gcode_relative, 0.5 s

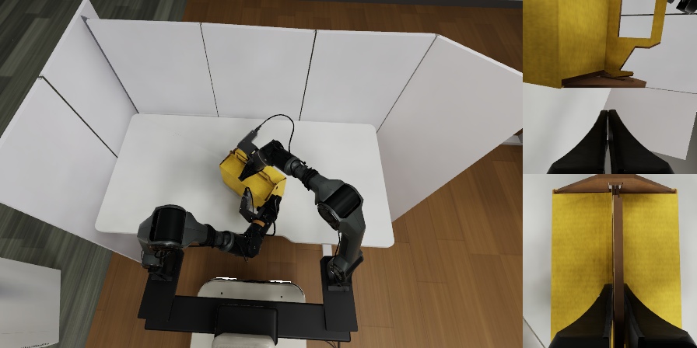R 328 23 178, 25 33 -91, 80 -60 0, 6. L 203 -81 185, 84 -42 -34, 31 -15 94, 0. Camera -153 -38 1067, 46 2 -89, 5 -100 1

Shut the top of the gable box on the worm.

T1 G91 G1 X0.0 Y0.0 Z0.0 A0.0 B0.0 C0.0 S3.0
T2 G91 G1 X21.5 Y19.9 Z2.6 A0.0 B0.0 C0.1 S0.0
